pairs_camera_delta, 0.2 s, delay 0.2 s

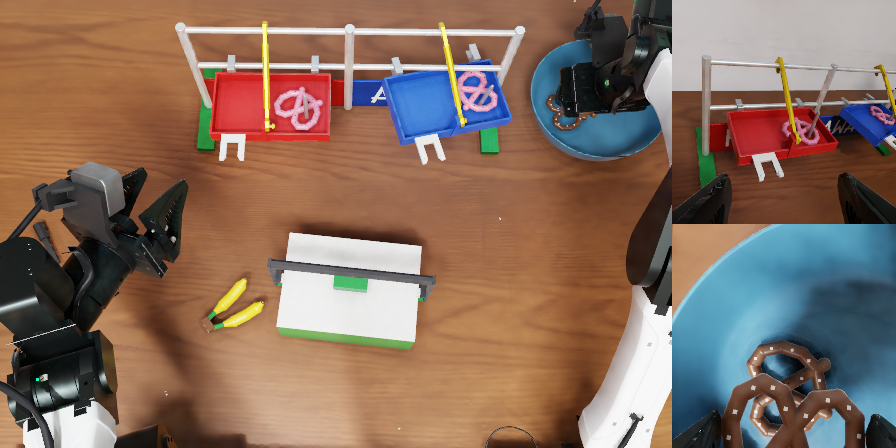R 361 -186 954, -9 -2 100, 99 -10 9, 66. L -191 -41 706, 42 -78 47, 90 27 -36, 51. Camera 901, -1 -33 -94

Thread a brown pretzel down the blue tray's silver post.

R: position x=-7 y=-20 z=-68 rotation rx=+1.5 ry=+0.5 rz=+17.7 grip=-3 | L: position x=+28 y=-56 z=+17 rotation rx=-15.3 ry=+3.1 rz=-9.1 grip=+1
